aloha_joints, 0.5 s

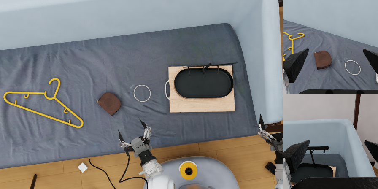R joints -111 80 39 123 17 17 -3, 373 -271 361, 100 3 -1, 3 -100 -6, 97. L joints 93 -81 -19 -113 -15 0 -32, 412 286 244, 89 33 -30, 37 -92 8, 97. Camera 325 245 1459, 17 -3 -99, -13 -99 0
[1.621, -1.406, -0.336, -1.970, -0.270, -0.004, -0.564, 1.00, -1.936, 1.396, 0.675, 2.142, 0.292, 0.298, -0.060, 1.00]

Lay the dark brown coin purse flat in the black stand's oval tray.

[1.188, -1.489, -0.367, -1.621, -0.598, 0.358, -0.859, 1.00, -1.936, 1.396, 0.675, 2.142, 0.292, 0.298, -0.060, 1.00]
